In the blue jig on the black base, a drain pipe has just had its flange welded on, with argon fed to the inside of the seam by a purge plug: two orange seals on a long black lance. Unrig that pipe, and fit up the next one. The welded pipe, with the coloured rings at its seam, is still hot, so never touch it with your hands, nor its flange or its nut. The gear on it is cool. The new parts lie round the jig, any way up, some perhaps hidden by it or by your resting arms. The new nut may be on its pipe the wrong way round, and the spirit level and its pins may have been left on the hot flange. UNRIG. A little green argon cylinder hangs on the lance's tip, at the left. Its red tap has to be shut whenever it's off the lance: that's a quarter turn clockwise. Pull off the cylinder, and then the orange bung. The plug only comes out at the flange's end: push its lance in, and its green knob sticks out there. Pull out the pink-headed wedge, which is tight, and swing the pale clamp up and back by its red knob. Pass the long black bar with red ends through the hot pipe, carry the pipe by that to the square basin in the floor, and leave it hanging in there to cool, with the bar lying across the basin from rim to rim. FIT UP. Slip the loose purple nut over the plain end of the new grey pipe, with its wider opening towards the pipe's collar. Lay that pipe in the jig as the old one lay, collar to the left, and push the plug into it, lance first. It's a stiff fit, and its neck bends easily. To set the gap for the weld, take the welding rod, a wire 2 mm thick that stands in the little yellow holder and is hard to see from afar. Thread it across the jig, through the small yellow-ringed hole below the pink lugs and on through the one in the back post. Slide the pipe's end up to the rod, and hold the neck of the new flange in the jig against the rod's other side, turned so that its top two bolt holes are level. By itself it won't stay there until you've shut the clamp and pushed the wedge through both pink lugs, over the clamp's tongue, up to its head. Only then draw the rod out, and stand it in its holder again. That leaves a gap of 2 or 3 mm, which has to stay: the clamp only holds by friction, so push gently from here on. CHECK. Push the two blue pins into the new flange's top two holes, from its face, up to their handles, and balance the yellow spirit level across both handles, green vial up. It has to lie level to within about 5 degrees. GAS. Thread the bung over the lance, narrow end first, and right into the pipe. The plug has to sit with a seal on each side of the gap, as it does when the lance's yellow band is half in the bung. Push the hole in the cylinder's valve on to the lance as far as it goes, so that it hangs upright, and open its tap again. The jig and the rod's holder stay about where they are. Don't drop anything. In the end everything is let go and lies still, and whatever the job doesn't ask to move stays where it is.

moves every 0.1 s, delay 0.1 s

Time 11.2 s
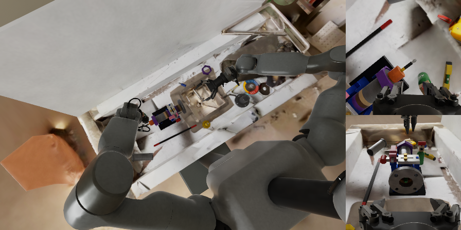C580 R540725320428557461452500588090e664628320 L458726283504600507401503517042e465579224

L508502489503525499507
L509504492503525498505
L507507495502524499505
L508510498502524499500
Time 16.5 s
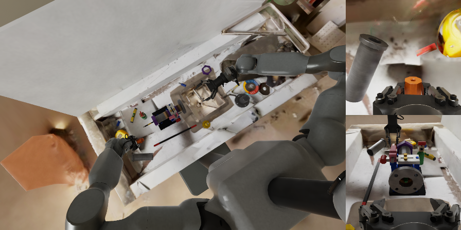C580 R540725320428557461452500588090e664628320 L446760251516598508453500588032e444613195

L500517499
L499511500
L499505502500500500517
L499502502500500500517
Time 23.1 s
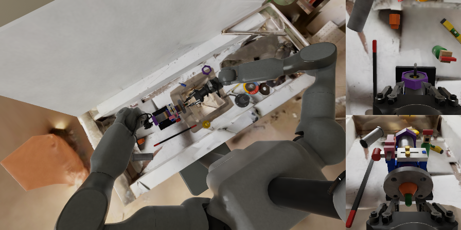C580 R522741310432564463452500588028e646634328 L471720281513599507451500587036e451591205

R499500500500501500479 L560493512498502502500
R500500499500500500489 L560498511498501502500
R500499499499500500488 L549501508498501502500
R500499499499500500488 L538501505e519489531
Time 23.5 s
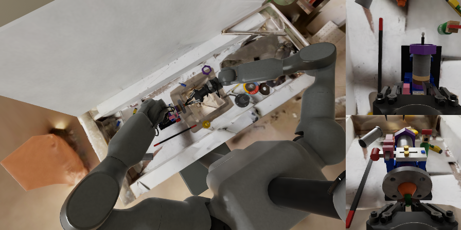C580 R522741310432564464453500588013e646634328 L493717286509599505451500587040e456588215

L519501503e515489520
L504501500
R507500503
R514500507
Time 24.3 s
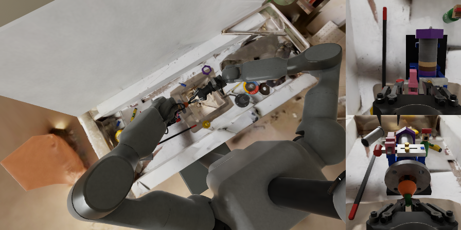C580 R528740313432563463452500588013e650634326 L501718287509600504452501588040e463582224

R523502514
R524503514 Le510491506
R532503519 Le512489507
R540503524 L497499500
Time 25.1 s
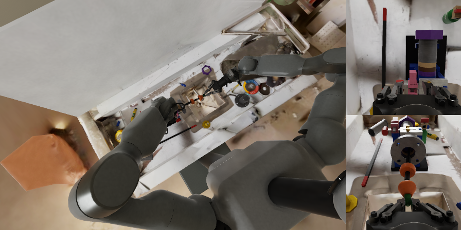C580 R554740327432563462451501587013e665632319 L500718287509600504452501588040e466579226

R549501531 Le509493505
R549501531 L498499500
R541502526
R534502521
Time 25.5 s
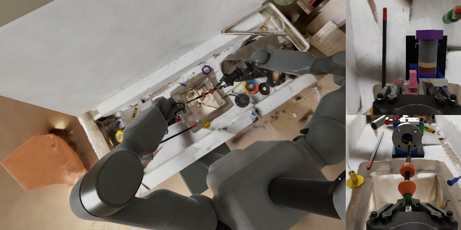C580 R573740337432563462451500587013e671631316 L500718287509600504452501588040e468577227

R518501512
R507500506
hold
hold
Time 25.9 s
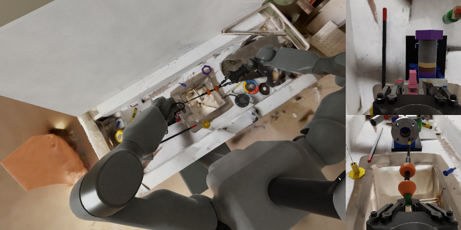C580 R579741341432564463452501588013e672632315 L500718287509600504452501588040e468577227

hold
R494497511
R488495522
R478492540
R471491550
R464493548
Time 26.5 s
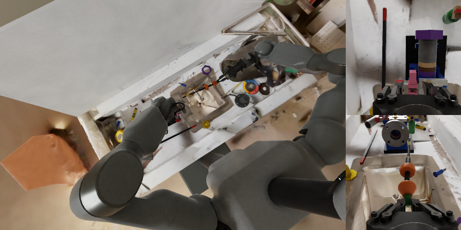C580 R576739349432563463453501588013e667632318 L500718287509600504452501588040e468577227

R461497541501499501490
R457505522
R454512509
R448518488499499501490
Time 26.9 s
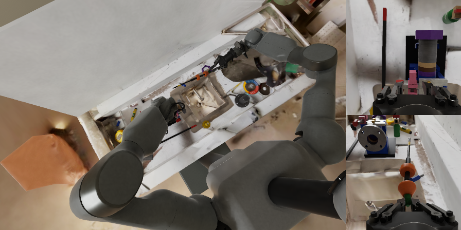C580 R562737366431563463453500588013e649638326 L500717287509600504452501588040e468577227

R445522477
R444526466498498501490
R444526462498497501490
R444526462
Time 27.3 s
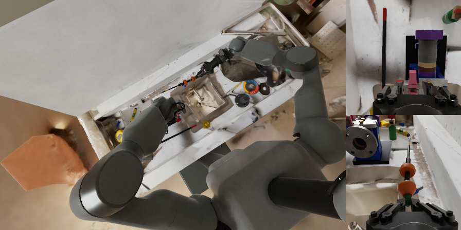C580 R538746358430561463453500588013e636644328 L500717287509600504452501588040e468577227

R444526462
R451523466
R458520470499498501490
R474521482
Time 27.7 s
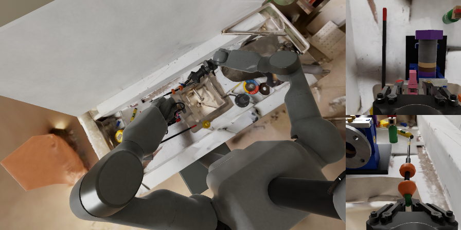C580 R518755346430561461451500587013e625650328 L500717287509600504452501588040e468577227

R487523491
R496519497
R498513498
R498506500500500500516
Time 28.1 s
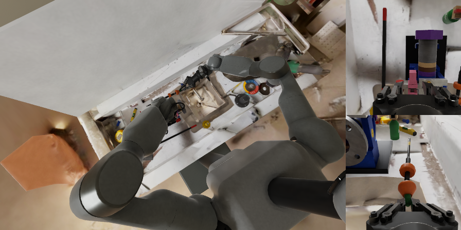C580 R514763342431560461451500587013e619656327 L500717287509600504452501588040e468577227

R498502500500500500516
R499501500500500500513
R500501500500500500505
hold
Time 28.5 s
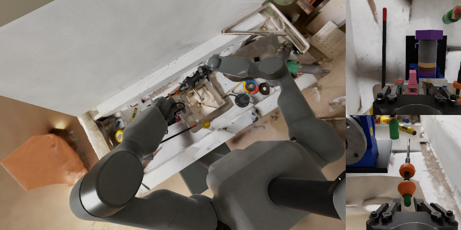C580 R513764342430560460451500587027e618657326 L500717287509600504452501588040e468577227

hold
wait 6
R508493505 L500510501
R517485510 L501520501
R524477510 L502525499499500501494
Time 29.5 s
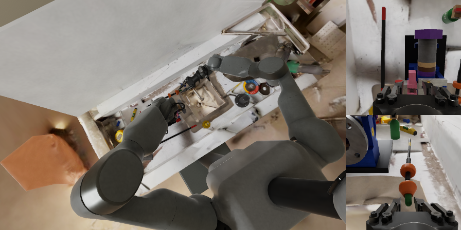C580 R514763342431560460450500587028e618657326 L500718287509600505452500588040e468578227

R526474506 L501524500500500501494
R525468491 L501517500
R525464479500501501500 L500511500
R527456468 L499505501500501500465
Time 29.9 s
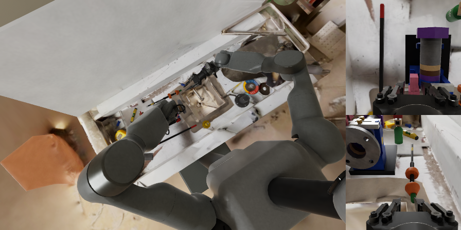C580 R523752341430560461451500587028e633647328 L501728287508600505452500588035e467584232

R531453464499501502500 L499503501500500500466
R529451465 L499501500499500500477
R529453466 L500501500499500500486
R522461473499501502500 L500501500500500500486
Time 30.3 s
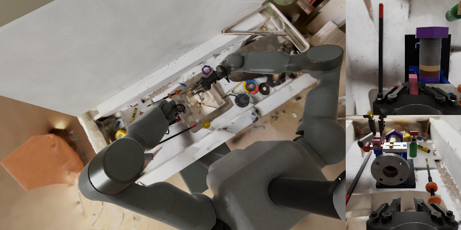C580 R534735327429559460451500587028e654635325 L501728287508600504452500588016e467584233

R517469480 L500501500500500500486
R511486490
R504494497
L498501499
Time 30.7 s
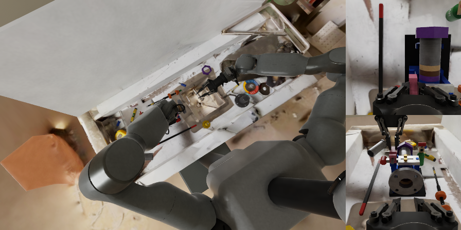C580 R540725320428557460452500588028e665630319 L501728287508600504452500588016e467584233

L495501497
L493501496
L491501495
L490501494
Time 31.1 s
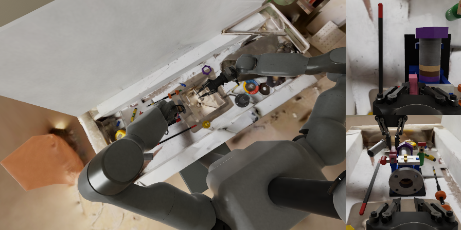C580 R540725320428557460452500588028e665630319 L501728287509599505453500588016e467584232

L490501494
L489501494
L489501494
L484501492
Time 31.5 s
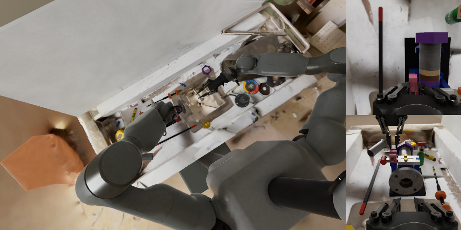C580 R540725320428557460452500588028e665630319 L498729286509599505453500588016e466584231

L481501489
L475500486
L476500486
L477500488
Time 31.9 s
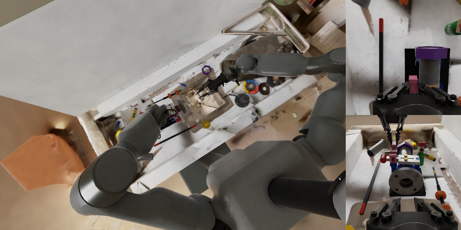C580 R540725320428557460452500588028e665630319 L490729282508600504453500588016e464583227

L479500488
L487499494
L495499499
hold
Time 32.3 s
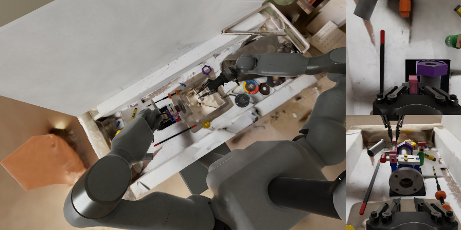C580 R540725320428557460452500588028e665630319 L484729278508600504452500588016e462583222

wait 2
L494499492501502499490
L488499483501504499490
L483503472500505499490
L482506470500506498490
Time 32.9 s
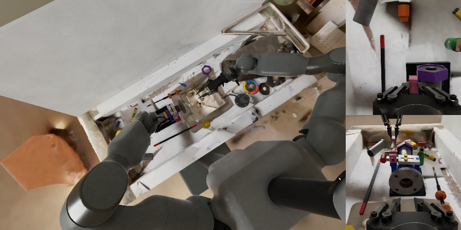C580 R540725320428557460452500588028e665630319 L480729274509599505456499590016e460582218

L483518471500505498490
L486529476500504498490
L490545480
L490555485499502499490
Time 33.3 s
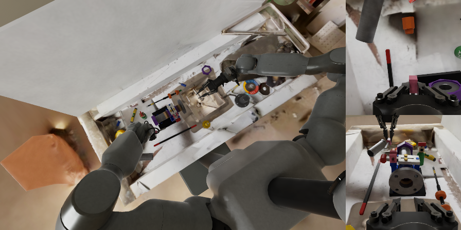C580 R540725320428557460452500588028e665630319 L474737264512599505463499593016e457587215

L494556487
L493554490500501500490
L497543495
L499533496
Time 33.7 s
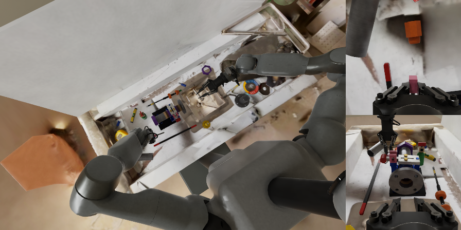C580 R540725320428557460452500588028e665630319 L472759260513599505466500594016e452602221

L500519501
L500512500
L500505502500500500517
L501502501500500500517
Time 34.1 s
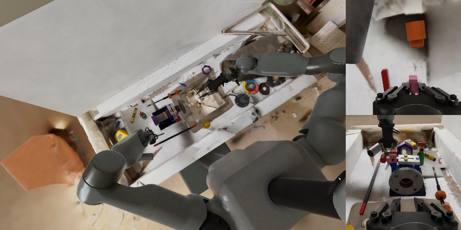C580 R540725320428557460452500588028e665630319 L471766259513599505466500594016e452609224

L501501501500500500515
L501501499500500500505
hold
hold
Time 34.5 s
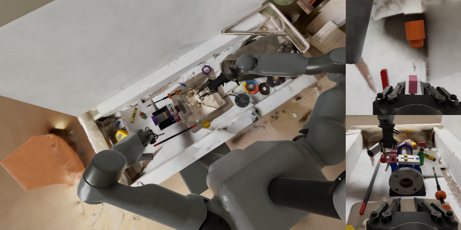C580 R540725320428557460452500588028e665630319 L471766259513599505466500594032e452608224

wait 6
L499488500
L497476499
L501465499500496500500
L507461498500491500500
L519461498500483499505
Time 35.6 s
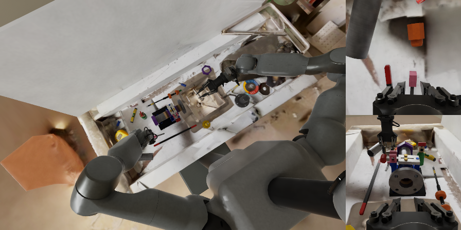C580 R540725320428557460452500588028e665630319 L471756259512599505461500592032e452601219

L527463498501477499505
L534463499501476499507
L536463499501476499500
L535464502502476499505
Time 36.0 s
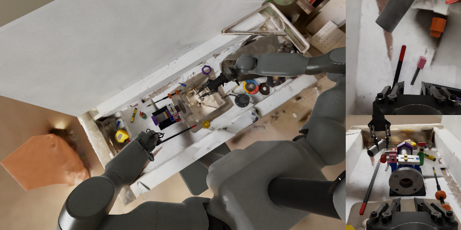C580 R540725320428557460452500588028e665630319 L481741258510599509432500574038e451593207

L535465502501476499500
L527474504501482499500
L520483506502488499500e506488505
L514488505501488499500e509484513
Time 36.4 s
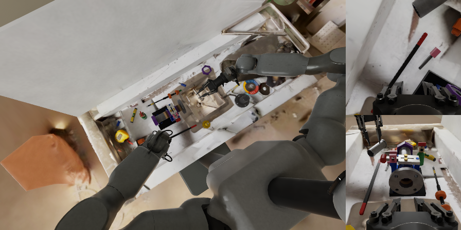C580 R540725320428557460452500588028e665630319 L492730259507599513413500549041e451591199

L511488504500488500500
L511490507501488500500
L512491510501488500500e507491515
L512493509500488500500e509490519
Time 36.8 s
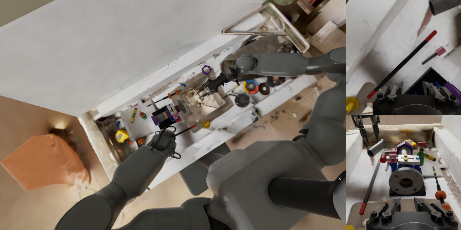C580 R540725320428557460452500588028e665630319 L497726261505599515405500531041e453587203

L510492509501488501500
L514493515501483500500
L518494520501477499500
L517496527501476500505
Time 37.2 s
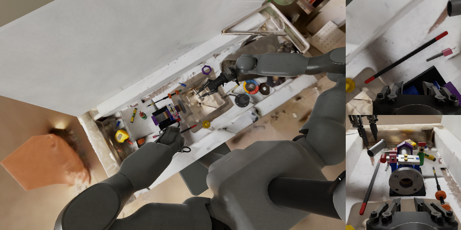C580 R540725320428557460452500588028e665630319 L502723266500599516400499506041e456585211

L516498529501476500505
L515499530502476500500
L514499530502476500500
L512503525501480500500
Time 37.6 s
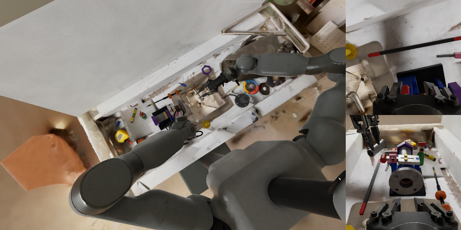C580 R540725320428557460452500588028e665630319 L508722276495599516405500470046e460588225

L509506522501485500500
L504515514501491500500
L500521510501496500500
L498519505
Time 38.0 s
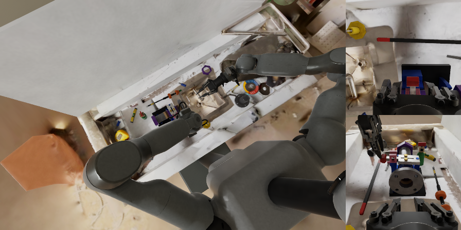C580 R540725320428557460452500588028e665630319 L511726283492598516412500453046e463593234

L497513503
L498506502500500500460
L499502501500500500460
L499500502500500500466
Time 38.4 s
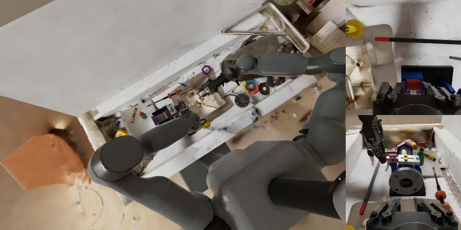C580 R540725320428557460452500588028e665630319 L511731284492598515412500452030e463596237

L500500502500500500476
L500500502500500500475
L499500502500500500475
hold
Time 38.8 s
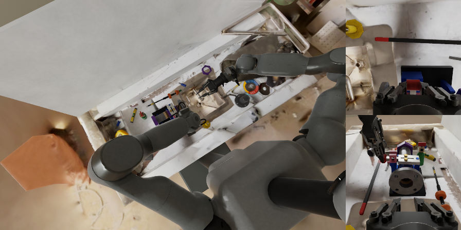C580 R540725320428557460452500588028e665630319 L511731284492599515412500452026e463596237

hold
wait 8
L499489503
L498478505
L495469510
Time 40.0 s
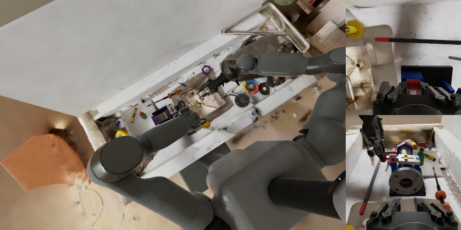C580 R540725320428557460452500588028e665630319 L510729284492599514412500452026e464595236

L494467513
L491468518
L489470521
L487472525
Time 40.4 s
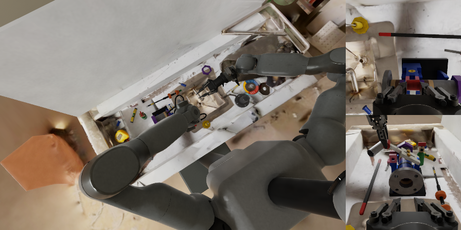C580 R540725320428557460452500588028e665630319 L508717288492599513412500453026e463588231

L485475528
L483479532
L482482534
L481488535
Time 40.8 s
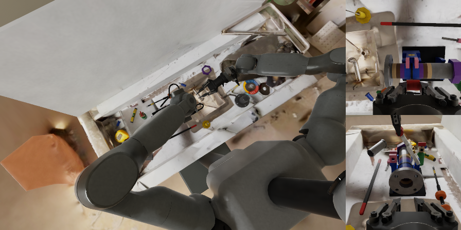C580 R540725320428557460452500588028e665630319 L503708297492599514412500453026e464584228

L483494532
L486499527
L488502524
L489503520
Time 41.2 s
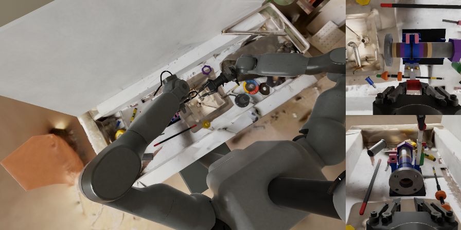C580 R540725320428557460452500588028e665630319 L496705310492598515412500452026e466585231

L491504518
L495503510500500500521
L498501504501500500521
L500500500500500500519
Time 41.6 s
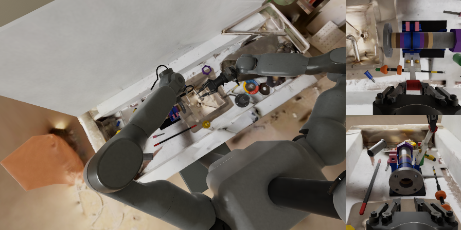C580 R540725320428557460452500588028e665630319 L493706316492598515412500452034e467587235

L501500499500499500506
hold
hold
hold
